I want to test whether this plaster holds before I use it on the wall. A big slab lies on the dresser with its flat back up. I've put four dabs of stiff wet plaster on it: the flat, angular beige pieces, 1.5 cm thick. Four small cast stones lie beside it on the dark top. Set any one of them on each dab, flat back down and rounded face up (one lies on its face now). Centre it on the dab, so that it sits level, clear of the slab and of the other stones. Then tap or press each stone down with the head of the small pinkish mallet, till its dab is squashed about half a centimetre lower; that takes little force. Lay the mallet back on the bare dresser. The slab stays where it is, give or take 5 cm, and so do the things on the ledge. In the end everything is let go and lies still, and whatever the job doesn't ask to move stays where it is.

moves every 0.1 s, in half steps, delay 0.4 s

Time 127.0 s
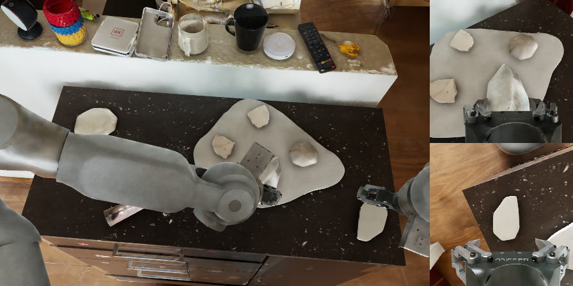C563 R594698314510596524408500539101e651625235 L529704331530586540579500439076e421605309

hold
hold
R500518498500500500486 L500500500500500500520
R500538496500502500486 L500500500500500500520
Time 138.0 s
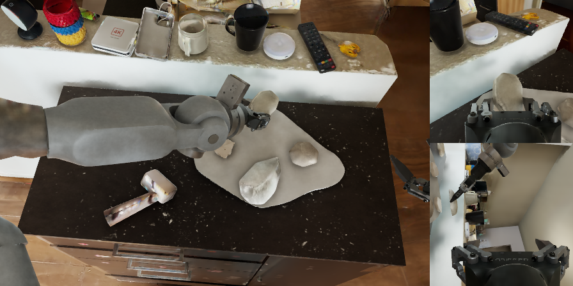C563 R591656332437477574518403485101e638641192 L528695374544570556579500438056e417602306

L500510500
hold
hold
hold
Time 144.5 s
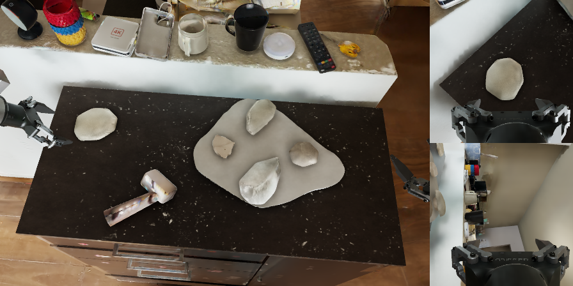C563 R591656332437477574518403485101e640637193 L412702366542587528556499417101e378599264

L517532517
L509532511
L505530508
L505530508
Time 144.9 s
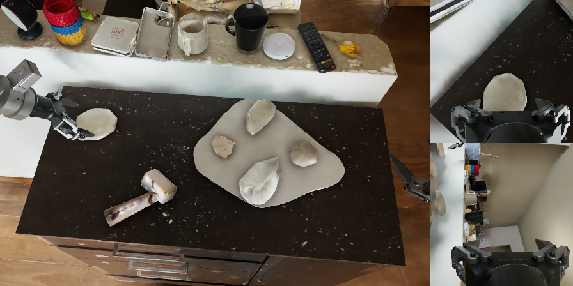C563 R591656332437477574518403485101e640637193 L421708373542587527554500416101e382599273

L504516506500500500460
L502502504500500500460
L506498502500502498460
L506498502500502500460
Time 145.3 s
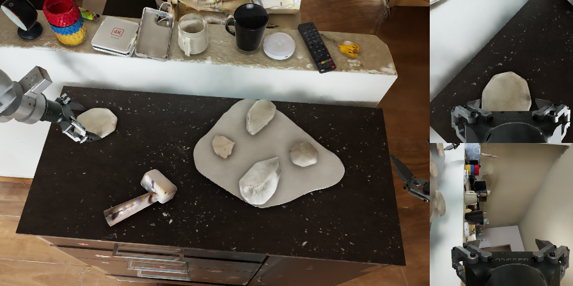C563 R591656332437477574518403485101e640637193 L422715374542587527553500415101e383601277

L504496502500500500460
L504482504e495500492
L506466504
L506442504
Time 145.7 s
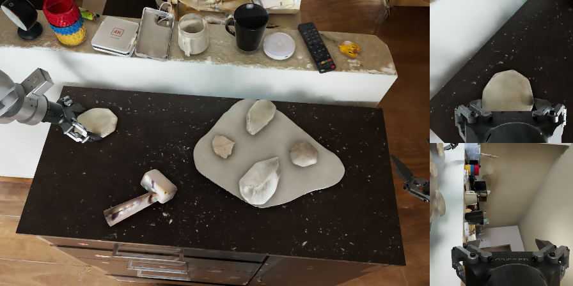C563 R591656332437477574518403485101e640637193 L422716374542587526553500415094e384602277

L504428504
L502436504
L502452502
L500476500
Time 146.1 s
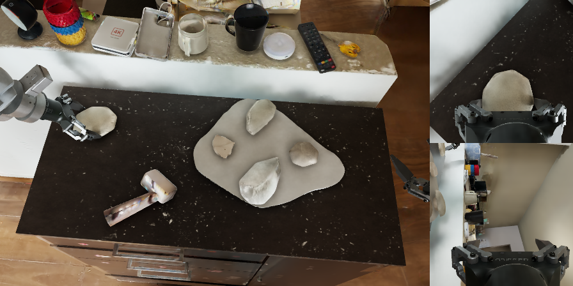C563 R591656332437477574518403485101e640637193 L422708374542587526553499415094e383601275

L500490502
hold
hold
L512496497500502500490
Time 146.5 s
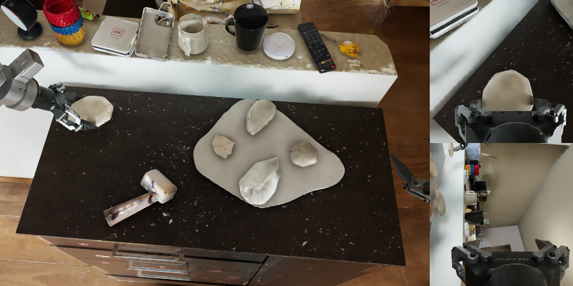C563 R591656332437477574518403485101e640637193 L422700375542587526553500415094e383598273

L523496494500506500490
L551494488502512500490
L573490485502518500490
L606484478500524498490
L624482475500528498490
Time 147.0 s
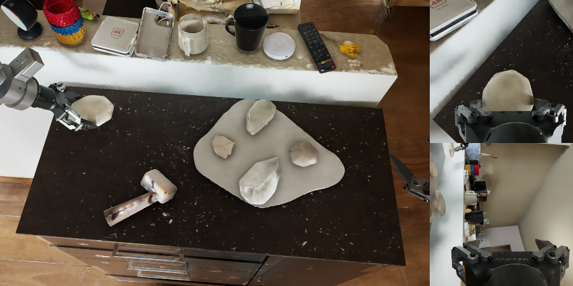C563 R591656332437477574518403485101e640637193 L424701374543587525552499415094e383597273

L635482470502532498490
L633484470502532500490e528492532
L631486468500530500490e531496536
L633486466500530498490
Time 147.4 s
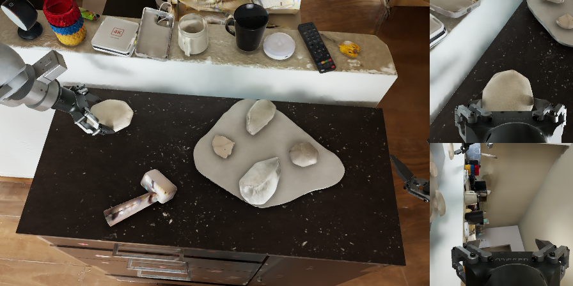C563 R591656332437477574518403485101e640637193 L446698368547587518536500407094e387595278

L631486466500532498490
L631488466500532500490
L629486468500530500490
L629486466500530498490
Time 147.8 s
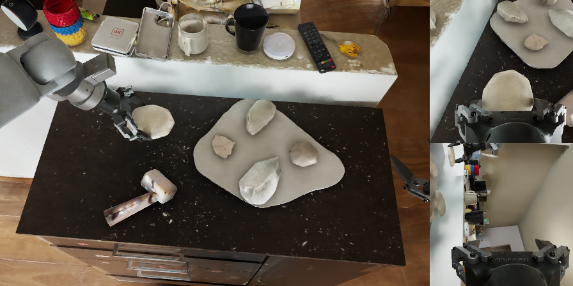C563 R591656332437477574518403485101e640637193 L472696362549587508515500401094e395592286

L606496474500524498490e551510542
L584506480500518500490e543516537
L545524491500510500490
L522534498
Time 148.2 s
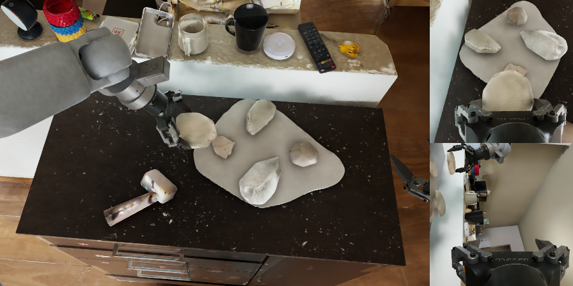C563 R591656332437477574518403485101e640637193 L497694355550587497493500400094e406591295

L506540504
L504540502
L502524502
L500508502
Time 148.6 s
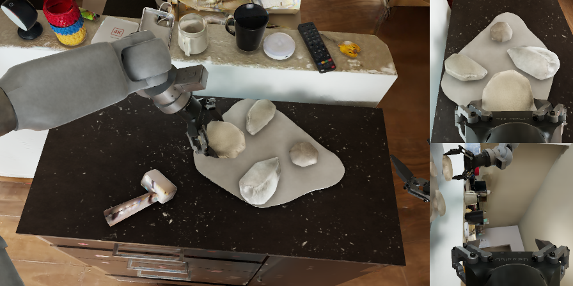C563 R591656332437477574518403485101e640637193 L506699353549587494487500401094e412593300

L504498504
L504498504
hold
hold
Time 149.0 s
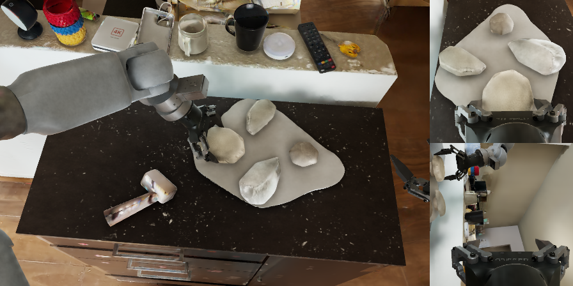C563 R591656332437477574518403485101e640637193 L506703353549587493487500401094e412596301

hold
L502502500
L500504500
L500506498
L500506500
L500508500
L500508500
L498508498
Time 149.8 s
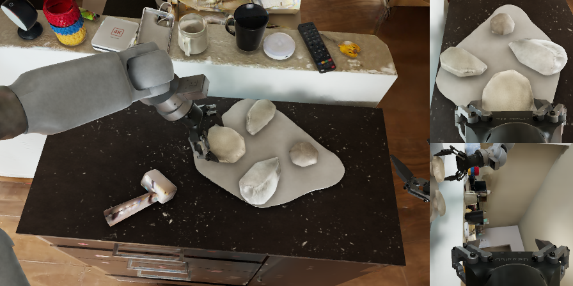C563 R591656332437477574518403485101e640637193 L506703353550587494487500401094e413596302

L498508498
L498508498
L498510498
L498510498
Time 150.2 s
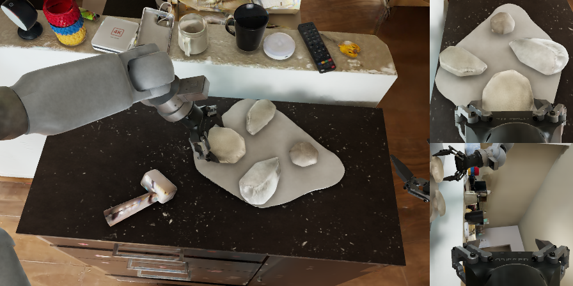C563 R591656332437477574518403485101e640637193 L506704354550587494487501401094e413596302

L500500500
hold
hold
hold
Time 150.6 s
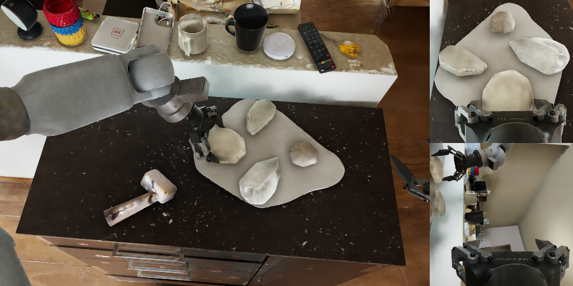C563 R591656332437477574518403485101e640637193 L506705354550586494487501401094e413597302

hold
L498502500500500500514
L498502500500500500509
L498500500500500500507
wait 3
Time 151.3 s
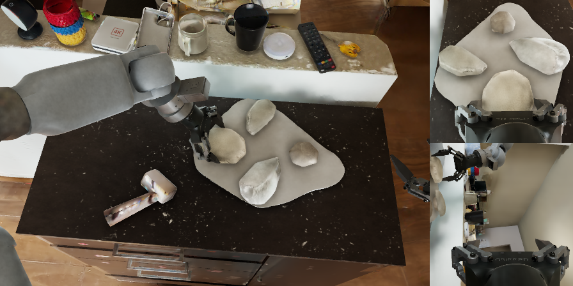C563 R591656332437477574518403485101e640637193 L507705354550587494487501401100e413597302

hold
L496480500
L494458500
L479430492500498500500
L465414481500496500500
L435446461502492498500
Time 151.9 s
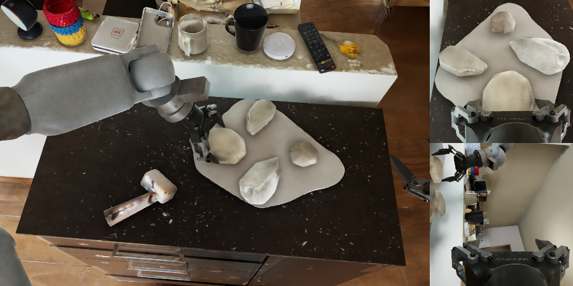C563 R591656332437477574518403485101e640637193 L506704353550587493486500401101e412595301

L412488437500490500500
L398516422496488502500
L407510425498490500500e407524405
L405512427500488500500e409534397
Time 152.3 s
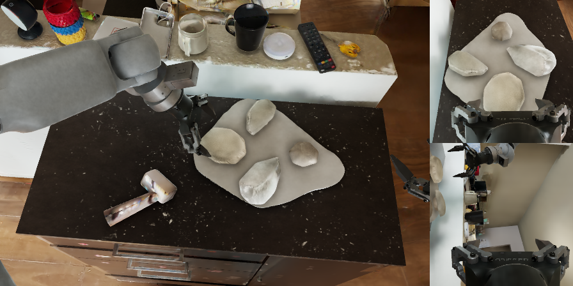C563 R591656332437477574518403485101e640637193 L498689351551586497490502401101e403591292

L406512423498488500500
L408510423498488500500
L407508427498488500500
L423508436498490498500
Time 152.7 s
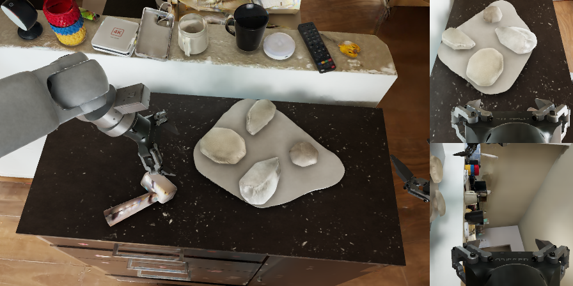C563 R591656332437477574518403485101e640637193 L476692337550587501500501400101e385594272

L436506447500492498500
L455504462
L474500476500496498500
L489500491
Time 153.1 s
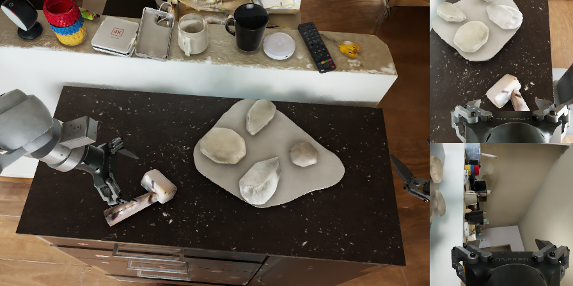C563 R591656332437477574518403485101e640637193 L454694322550587505509500400101e371606247

hold
hold
hold
L506506498502492494460
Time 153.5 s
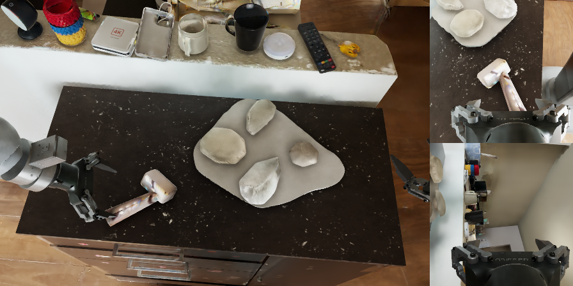C563 R591656332437477574518403485101e640637193 L449695318550586506512500401101e367615237

L512514497503482488460
L521528492505472480467
L527534492508464475486
L535538491506468474500
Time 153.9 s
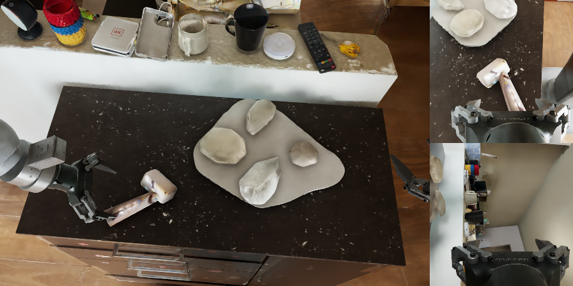C563 R591656332437477574518403485101e640637193 L449695318551585508514501401092e367621233

L533536494506474478500
L526534498503482486500
L524532500501490492500e498486494
L524526506e486458521
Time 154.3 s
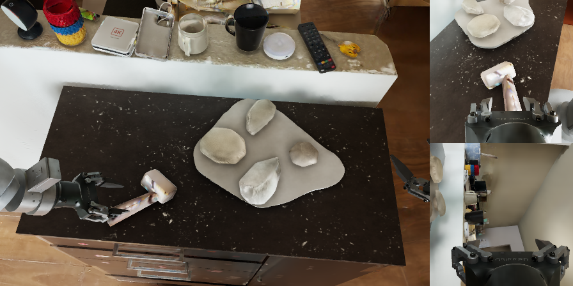C563 R591656332437477574518403485101e640637193 L454701318561576525537501407059e368639220

L520532503
L520530505
L517528511
L508516507500500502460e490460531
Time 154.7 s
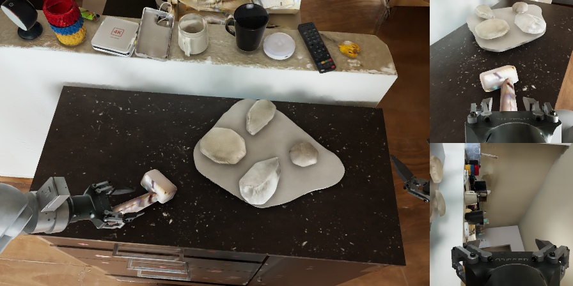C563 R591656332437477574518403485101e640637193 L459708319563570532545500411059e370643215

L498508502500500502460e495478512
L498502502500500500460
L498500500500500500470
L498500500500500500470
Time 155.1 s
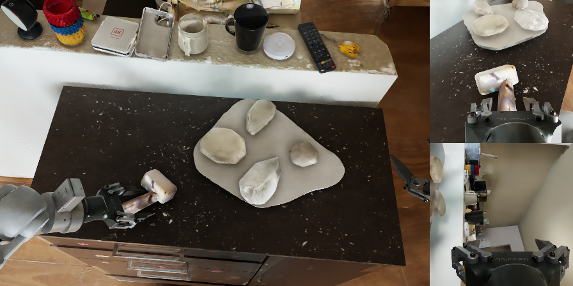C563 R591656332437477574518403485101e640637193 L463713320563571532545500411048e368637221

L498500502500500500470
L498482502
L498464500
L504436502
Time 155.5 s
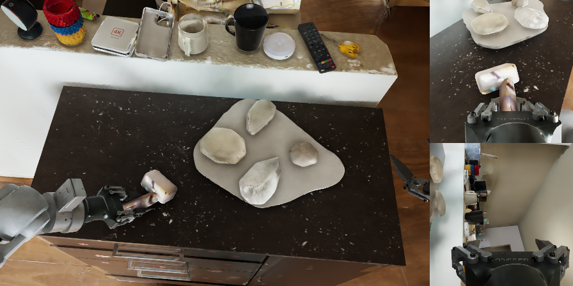C563 R591656332437477574518403485101e640637193 L462713320563571532545500411031e368636222

L506420500e503506486
L506428502e501496492
L502446500
L502472498
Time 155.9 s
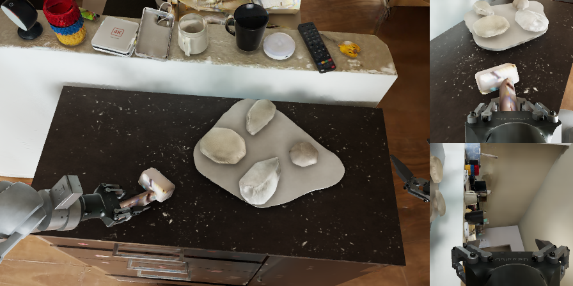C563 R591656332437477574518403485101e640637193 L462704320563571531545499411031e368637220

L504488502
L502496500
L502496500
hold
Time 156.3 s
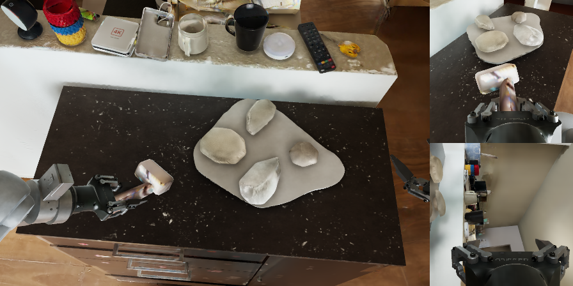C563 R591656332437477574518403485101e640637193 L462696320563571531545500411031e368638219

L502496500
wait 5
L506498502508504503490
L514494507516510505490
L525490512527518510490
L531490512537526513490
L539486511543532515490
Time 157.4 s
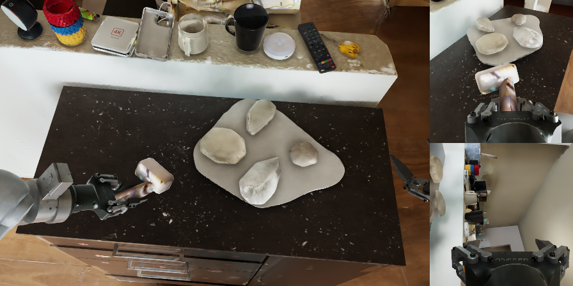C563 R591656332437477574518403485101e640637193 L462695320563571532544502410031e368638219

L541488513545532517490e495468520
L545486515547532518490e494462528
L543486517547534518490
L542486525545534517490
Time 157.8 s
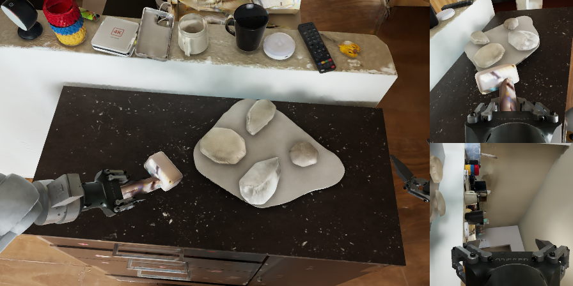C563 R591656332437477574518403485101e640637193 L469692324563566541523534409031e367634222

L542488531545532517490
L539488541547532518490
L537492547545532515490
L534492557545532517490
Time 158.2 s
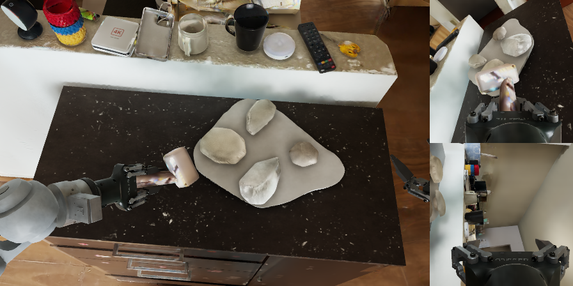C563 R591656332437477574518403485101e640637193 L478687330565558548496566425031e367625230

L533492563545530517490
L533490571547530518490
L532490575547532518490
L530488576545530517490
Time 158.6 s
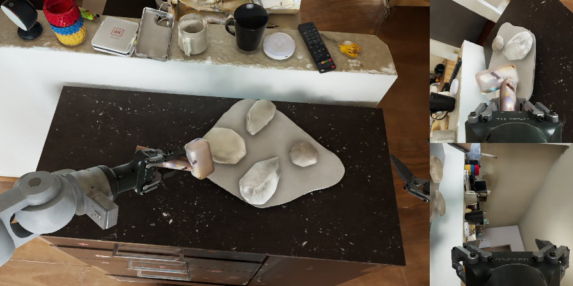C563 R591656332437477574518403485101e640637193 L487684341571549551471586457031e370612247

L526488576543528517490
L520502560533522513490
L513516547523514508490e524508548
L504532524512506505490e514516533
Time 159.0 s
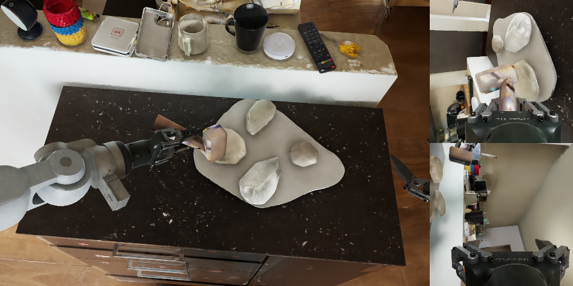C563 R591656332437477574518403485101e640637193 L494681355577541549454589497031e376604264

L501536512
L500524504
L500508502
hold
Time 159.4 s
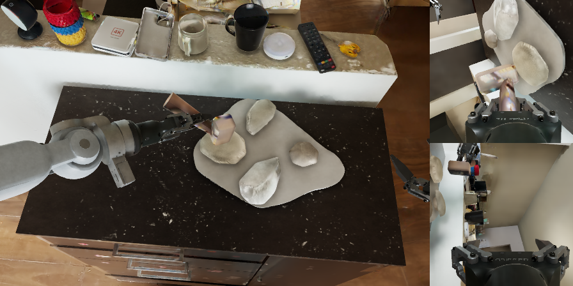C563 R591656332437477574518403485101e640637193 L497683362579539547450586514031e381603273

hold
hold
L500504502
L500508502
